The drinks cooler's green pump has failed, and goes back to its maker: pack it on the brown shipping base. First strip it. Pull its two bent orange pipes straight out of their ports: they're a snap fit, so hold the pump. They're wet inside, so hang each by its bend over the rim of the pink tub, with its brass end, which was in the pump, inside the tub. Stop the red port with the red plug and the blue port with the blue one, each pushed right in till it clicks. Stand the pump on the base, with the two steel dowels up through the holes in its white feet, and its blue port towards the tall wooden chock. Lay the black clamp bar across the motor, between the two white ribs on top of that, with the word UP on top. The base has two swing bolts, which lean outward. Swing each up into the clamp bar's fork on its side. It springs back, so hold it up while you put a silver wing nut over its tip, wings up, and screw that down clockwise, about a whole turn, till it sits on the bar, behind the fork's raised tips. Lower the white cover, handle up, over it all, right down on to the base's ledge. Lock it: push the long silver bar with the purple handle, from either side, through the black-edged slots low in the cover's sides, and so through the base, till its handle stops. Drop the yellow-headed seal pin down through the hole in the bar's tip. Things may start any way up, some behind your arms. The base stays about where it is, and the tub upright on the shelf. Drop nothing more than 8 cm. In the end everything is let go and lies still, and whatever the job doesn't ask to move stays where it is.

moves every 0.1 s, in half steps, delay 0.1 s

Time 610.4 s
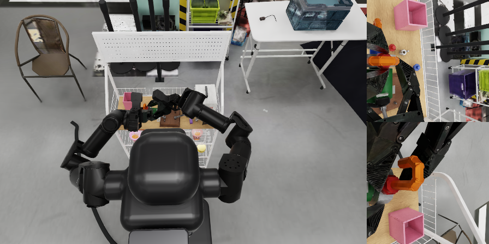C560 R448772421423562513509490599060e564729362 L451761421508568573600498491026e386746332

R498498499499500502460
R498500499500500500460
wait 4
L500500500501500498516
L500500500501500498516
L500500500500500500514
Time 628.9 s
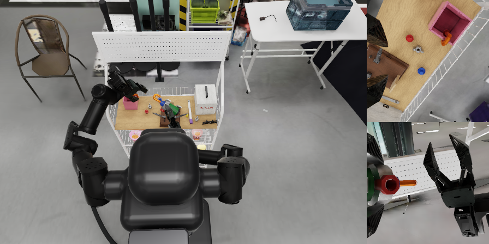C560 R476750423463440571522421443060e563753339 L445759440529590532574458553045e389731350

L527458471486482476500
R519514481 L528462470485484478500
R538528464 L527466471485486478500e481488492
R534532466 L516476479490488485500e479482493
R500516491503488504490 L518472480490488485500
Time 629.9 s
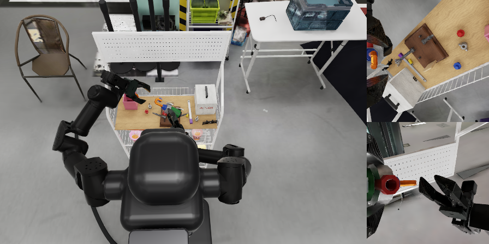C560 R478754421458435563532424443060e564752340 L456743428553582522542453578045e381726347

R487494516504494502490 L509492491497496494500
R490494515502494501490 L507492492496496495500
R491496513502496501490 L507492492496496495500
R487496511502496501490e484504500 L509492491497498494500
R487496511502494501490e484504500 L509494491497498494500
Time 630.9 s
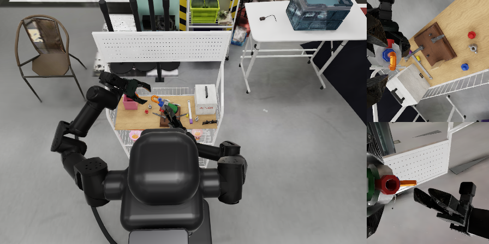C560 R474753425455432558537427443060e560752343 L458740426557579521535454582045e381726346

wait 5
L511512504498500499507
L519522506498500499507
L518526505498498499505
L513520505
L507514504
L505512503
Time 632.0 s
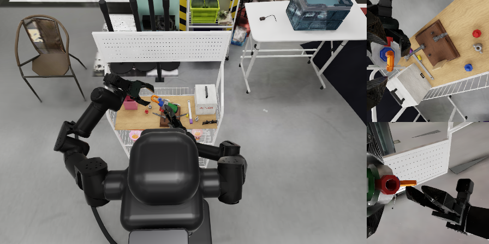C560 R473753425455432558537427443060e559752343 L462744427558579520533454582051e383728347

L506514506
L510514503
L508514502
L507514504
L503510504
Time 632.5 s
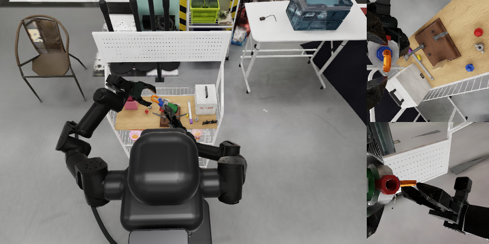C560 R473753425455432558537427443060e559752343 L464747427558579521533454582051e384729347

L500506500
hold
hold
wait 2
L499500502500500500460
L499500502500500500460
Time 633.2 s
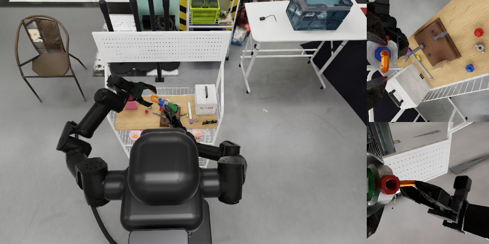C560 R473753425455432558537427443060e559752343 L464748427558579520533454582047e384729347

L499500502500500500460
L500500500500500500466
L500500500500500500466
L500500500500500500466
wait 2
L496498500
L493496501
L487494502
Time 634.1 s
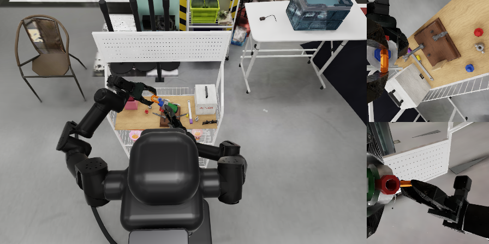C560 R473753425455432558537427443060e559752343 L464748427558579520533454582035e384729347

L485494503
L482490504
R504502502 L477488505
R505504503 L478490506
L485494503
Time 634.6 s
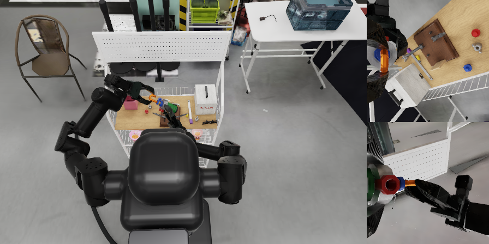C560 R473753425455432558537427443060e559752343 L461746428558579520533454582035e383728347

L488492500
L485490503
L486490504
L489490503
L495494502
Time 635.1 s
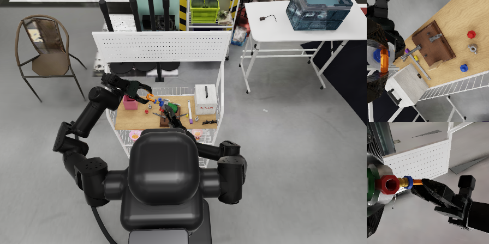C560 R474753426455432558537427443060e559752343 L458745428558579520533454582035e382728346

L497496501
L498496499
L497496501
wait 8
L481516515502504505490
L459532530506508510490
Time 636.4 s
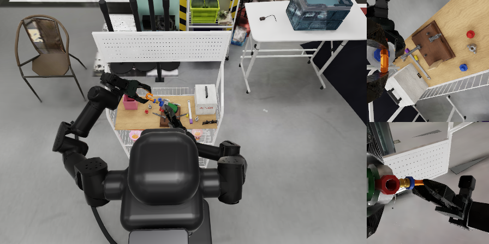C560 R474753426455432558537427443060e559752343 L457744429558579520534454582035e381727346

L457534529504506509490
R508508498490496510490 L468530526507512515490
R517516498478490520490 L473528529514518524490
R521520495473488524490 L475528530516522525490
R523518496473490524490 L476530528515522527490
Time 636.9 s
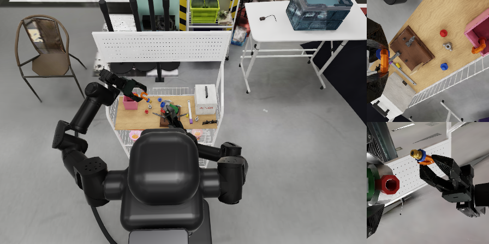C560 R476755425458434563546425453060e561752341 L448752436548585521551453572035e382724349

R521520495473490524490e518512471 L473530529515522527490
R521520495473488524490e519512469 L475530530515522527490e505464521
R524520497473490524490 L474530531515522527490e503462520
R523520496474490522490 L470530529515522527490
R519520494473488524490 L473530529515522527490
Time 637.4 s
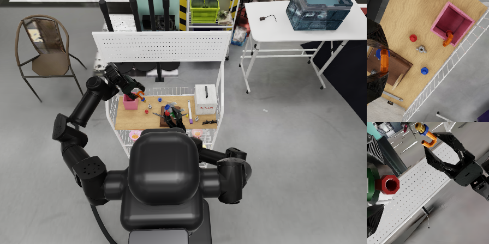C560 R482761424465443574566429476060e566754335 L441759444531591526575459552035e384717354

R521520495471488523490 L476530528515522527490
R521518495472490521490 L475528530516522525490e507472515
R520516493473490524490 L475528530515522527490e506472515
R518518492475488525490 L469528528516522529490
R519520494473488524490 L476528528515524527490
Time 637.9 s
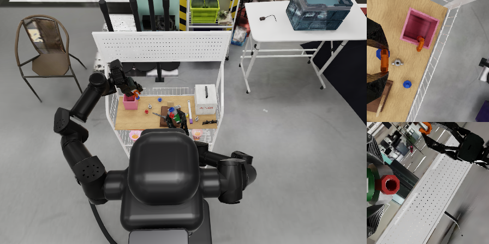C560 R487767423468456584581442501060e572754331 L433766451515592536592474529035e386711358

R521520495473488524490 L477528526515524527490
R520516493476488523490 L477528526515522527490
R511510497486494513490 L480528523513520523490
L487526520510518519490
R496496500 L489520517510514515490
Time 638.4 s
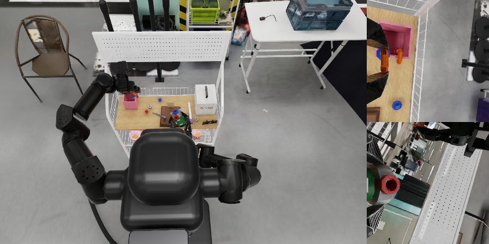C560 R492772422467467588589457517060e577753328 L427773459502588547599494508035e388709359

R496496498 L495512509505510507490
R498496499 L499514502
L497518501501500503490
L502520501
L504522497
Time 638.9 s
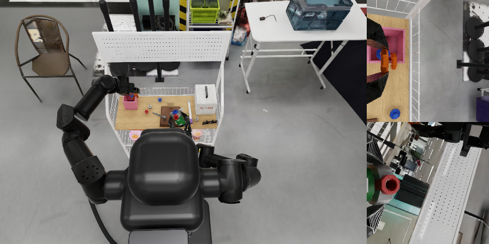C560 R491771422467467588589458517060e577753328 L425777461500587550600499502035e388710359

L503518499500502500490
L503518499
L501516498
L503510499
L503506499
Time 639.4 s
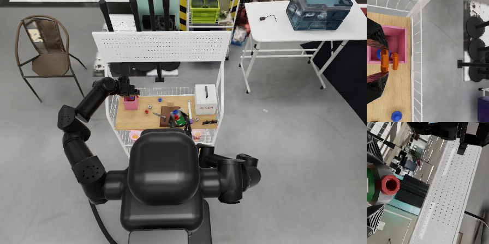C560 R491771422467467588589458517060e577753328 L425780460500587550600499502035e389711359

L503504499
L503504499
L503504499
L503504499
L503504499
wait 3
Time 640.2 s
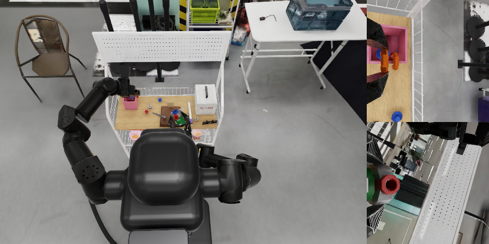C560 R491771422467467588589458517060e577753328 L425781460500587550600499502035e389711359

hold
L501522498498500499490
L501540498497500496490
L497534496
L495536493
L495546488
L495552484493500501490
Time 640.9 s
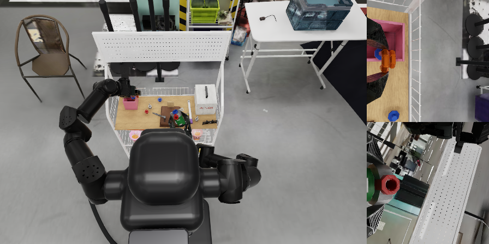C560 R491771422467467588589458517060e577753328 L426783463502586552600496502035e389712359

L495552479493500501490
L496552475492502502490
L495556472491502504490
L496558470489502503490
L495562468489502503490
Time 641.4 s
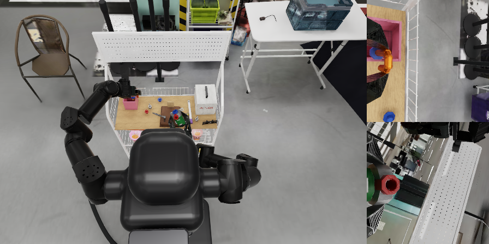C560 R491771422467467588589458517060e577753328 L426785465503585553600495503035e390714359

L496566466489502503490
L498534483495502502490
L500496504
L498496504
hold
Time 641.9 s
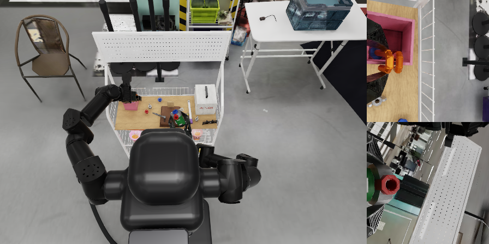C560 R491771422467467588589458517060e577753328 L426795460502587549600497501035e391716359

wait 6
L500500500500500500514
L500500500500500500512
L500500500500500500510
hold
hold
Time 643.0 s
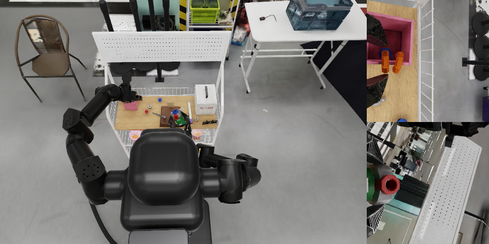C560 R491771422467467588589458517060e577753328 L425794460502587549600497501045e391716359

hold
hold
hold
hold
L502470483
L506438464
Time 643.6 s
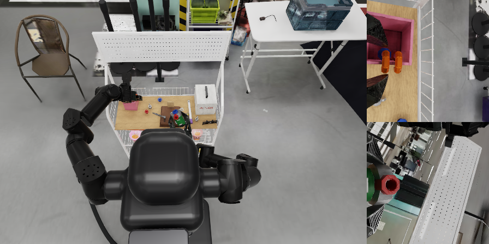C560 R491771422467467588589458517060e577753328 L425793459502588548600497502045e390716359

L536456481510506499500
L566492500516512500500
L566514495510512499500
L563518502510512499500
L562522511513510500500
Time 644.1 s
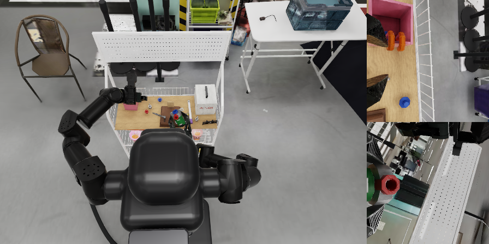C560 R491771422467467588589458517060e577753328 L436787457505583556600497495045e387718356

L563528505509510500500
L561530506510510499500
L554530514512508500500e530534500
L553534506509508500500e531534501
L533520502505504498500
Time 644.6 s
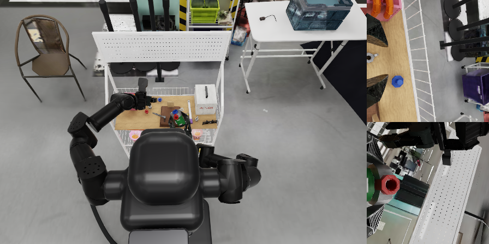C560 R491771422467467588589458517060e577753328 L451793461510576564599499486045e393724357

L520514504504504500500
L524516506504504500500
L528518504503504499500
L521516503503502499500
L514512503504502500500
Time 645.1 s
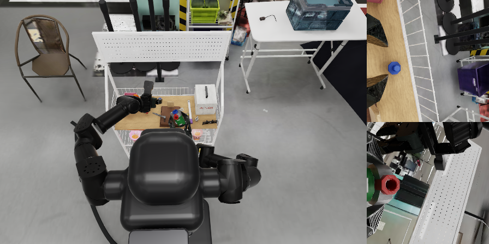C560 R491771422467467588589458517060e577753328 L458797463513573567598499482045e398727358

L513512500
L512512500502502501500
L514510503
L513512500501502498500
L509508500
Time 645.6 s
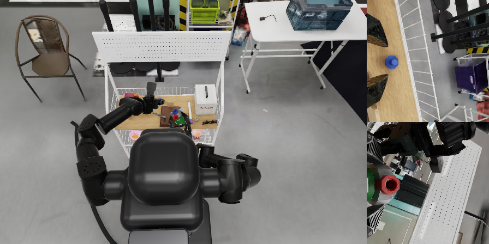C560 R491771422467467588589458517060e577753328 L462798464514571569598500480045e400728358

L501506498
hold
hold
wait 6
L502514513502500501485
L505524521502500501485
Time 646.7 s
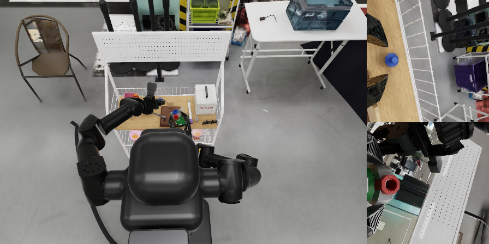C560 R491771422467467588589458517060e577753328 L463800464515571569598500480044e401729358

L503528520499498502488
L497520519
L498512517
L496508516
L500508513
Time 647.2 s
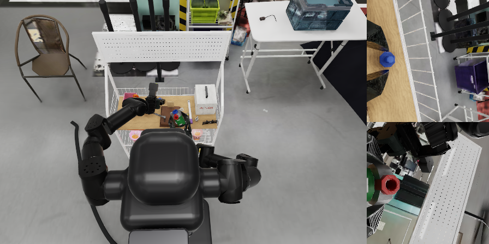C560 R491771422467467588589458517060e577753328 L464805468514571569598500480030e407730360

L500508513
L500508513
L500506513
L500502509
L499498506
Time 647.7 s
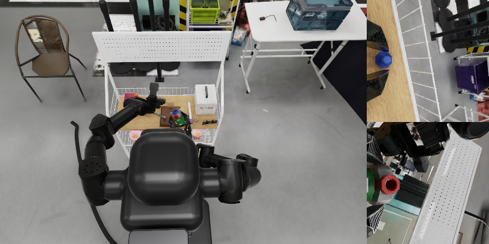C560 R491771422467467588589458517060e577753328 L464808471514571569598500480030e411730361

L498498504
L499496502
L501496503
L498496504
L496498503
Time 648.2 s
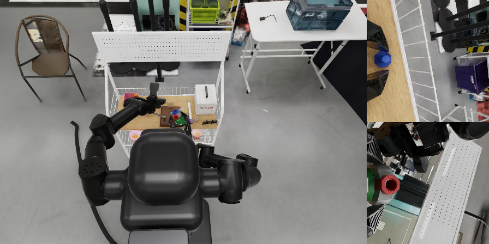C560 R491771422467467588589458517060e577753328 L464808471514571569598500480030e411730361

L499496502
L499496502
L498498504
L496498503
L496498503
L499496502
L498496504
L498498504
L496498503502500501470
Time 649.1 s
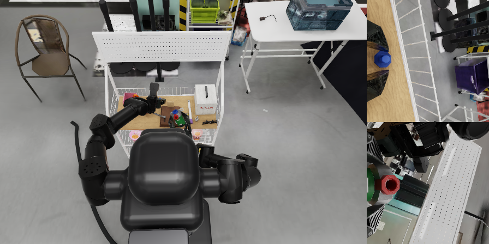C560 R491771422467467588589458517060e577753328 L464808471514571569598500480030e411730361

L499496502502500501470
L499498502500500500479
L497500501500500500490
L497500501500500500490
L497500501500500500490
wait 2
L496466498498498499490
L498432495
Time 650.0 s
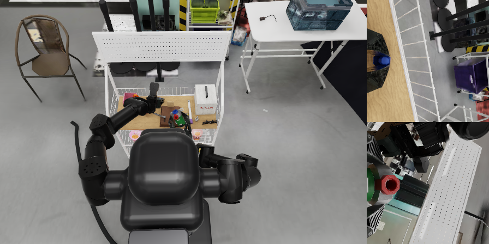C560 R491771422467467588589458517060e577753328 L464807471514571569598500480011e411729361

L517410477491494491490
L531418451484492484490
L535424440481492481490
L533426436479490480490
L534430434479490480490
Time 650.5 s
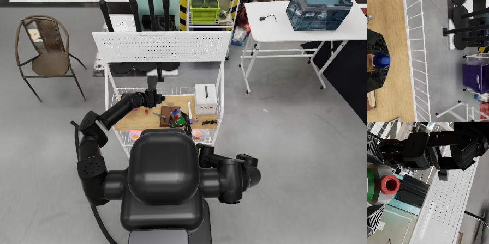C560 R491771422467467588589458517060e577753328 L469789460517578560599487489009e403726360

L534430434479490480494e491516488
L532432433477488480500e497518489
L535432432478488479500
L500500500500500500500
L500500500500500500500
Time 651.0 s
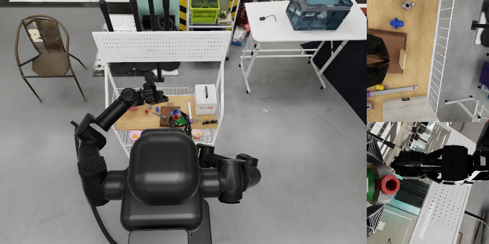C560 R491771422467467588589458517060e577753328 L476774444525584547596471502000e400728358

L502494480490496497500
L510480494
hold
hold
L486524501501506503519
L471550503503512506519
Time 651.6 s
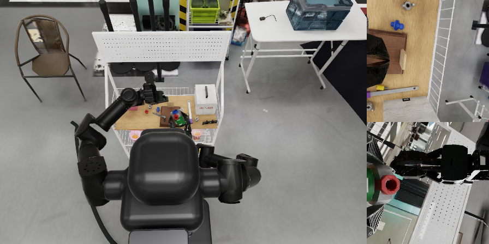C560 R491771422467467588589458517060e577753328 L476774443526585546595470502001e400728358

L457566504502514508516
L474542497500508504507
L473542499499508506500
L470554502501514507500
L458562502502512508500
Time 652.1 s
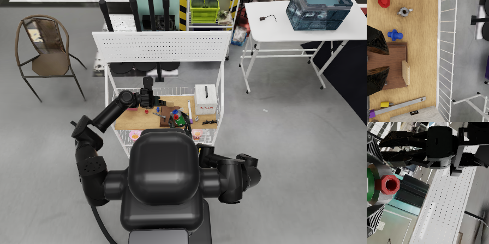C560 R491771422467467588589458517060e577753328 L469787444527585544596475491019e397728356

L471538503502508505500
L481532497500508504500
L481532501501508503500
L478530502500506504500
L481524501
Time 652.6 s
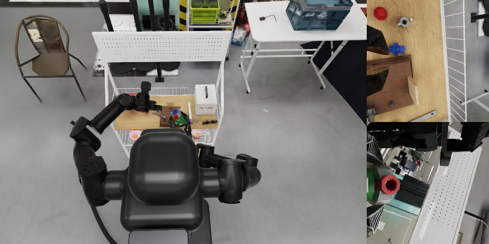C560 R491771422467467588589458517060e577753328 L463797444527586543596479482019e395728355

L487516502501504503500
L488516500
L488514500501504503500
L490514501
L490514501
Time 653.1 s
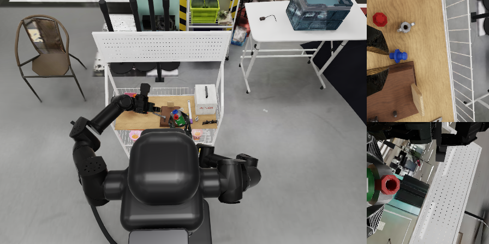C560 R491771422467467588589458517060e577753328 L460801444527586543596480479019e394728355

L488512500501502503500
L493508501
L496504500
hold
hold
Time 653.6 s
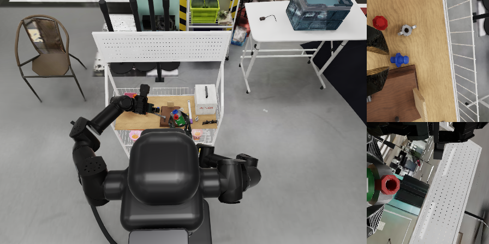C560 R491771422467467588589458517060e577753328 L459803444526586543596482478019e395728355

hold
L502516505
L504530509500504500500
L507530508
L504522509
L504518509
L505516507
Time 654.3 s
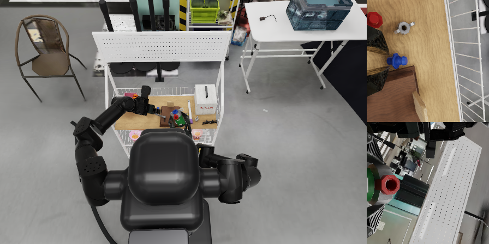C560 R491771422467467588589458517060e577753328 L460809446527586542595482476019e398729356

L504512505
L504510505
L503512506
L503514506
L502510505
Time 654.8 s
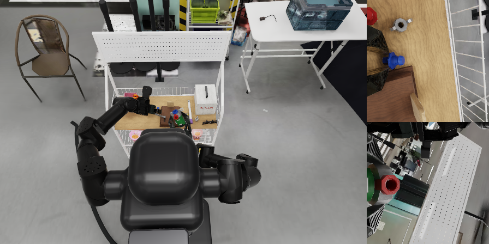C560 R491771422467467588589458517060e577753328 L461812448527586542595482476019e400729357

L501506503
hold
hold
hold
L503502499500500500481
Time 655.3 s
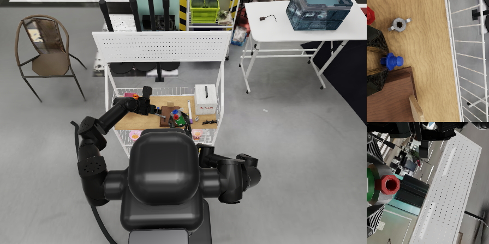C560 R491771422467467588589458517060e577753328 L461813448527586542595482476019e401729358

L503502499500500500481
L503502499500500500488
L501502498500500500490
L497490494500500500490
L492480489500500500490
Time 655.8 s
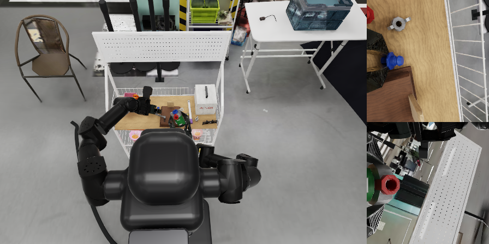C560 R491771422467467588589458517060e577753328 L461813448527586543595482476011e401729358

L489466487
L488460484
L493472492
L499490497
hold
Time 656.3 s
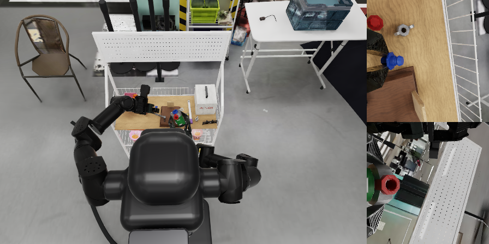C560 R491771422467467588589458517060e578753327 L459806446527586543595482476011e396728356

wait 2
R497504505485498499490 L510482503511512506490
R495508509469498499490 L519466508522524510490
R494500506464498499490 L527456508526528510490
R490498506466496500490 L525456509526528510490
R492496507466496500490 L524462506526528512490
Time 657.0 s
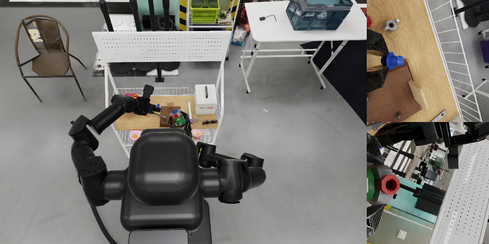C560 R491775424466489593588461527060e583749327 L462800447529581551591493459011e393727355

R492492510466498500490 L522466505526528512490
R490490510469498499490 L521472500526528512490
R490490510469496499490 L514476499526528512490
R493492512469496499490e506488515 L514482496526528510490
R494490515469498499490e499490518 L511484497526528510490
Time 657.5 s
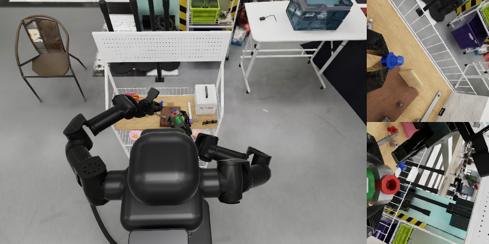C560 R489777425464521591586471541060e588744330 L467793448535571561578515439011e388724353

R494492515466498500490 L510490494524528511490
R492490514468498501490 L510490494526528512490
R495488518469498499490 L508490493526528512490
R493492517467498498490 L508494493524528511490
R497492521469498499490 L507492495526528512490
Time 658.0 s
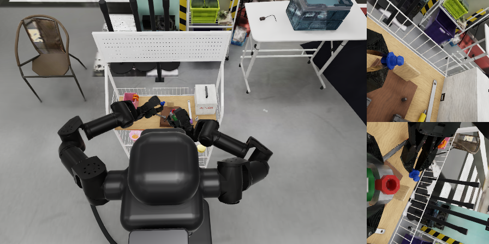C560 R488780426462551577585486551060e586740338 L469790447544560567557538428011e382722350

R499492522469500499490 L506492494525528513490
R500496521467500498490 L506492494524528511490e487506486
R497496521467498498490 L506492497526526512490e490508485
R500498521468500496490e453480552 L503498495524524511490
R500498521467500498490e449476552 L506496494524526511490
